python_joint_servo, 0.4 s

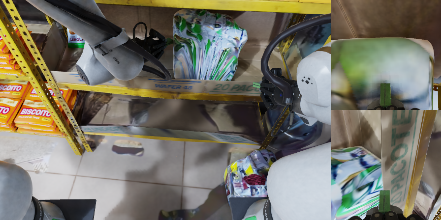R joints 4 -7 -18 -167 136 144 -60, 408 -334 633, 76 26 -60, -62 1 -78, 1. L joints -8 30 -15 -127 -149 125 80, 594 -46 659, 66 -73 -18, 20 -7 98, 0. Camera -113 -15 1230, 58 -2 -82, -2 -100 1
right.servo_j([0.073, -0.119, -0.314, -2.908, 2.368, 2.507, -1.052])
right.gripper.move(0.001)
left.servo_j([-0.144, 0.515, -0.254, -2.221, -2.601, 2.184, 1.401])
left.gripper.move(0.000)

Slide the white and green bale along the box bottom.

right.servo_j([0.054, -0.127, -0.329, -2.962, 2.293, 2.574, -1.028])
right.gripper.move(0.000)
left.servo_j([-0.172, 0.543, -0.266, -2.178, -2.605, 2.199, 1.413])
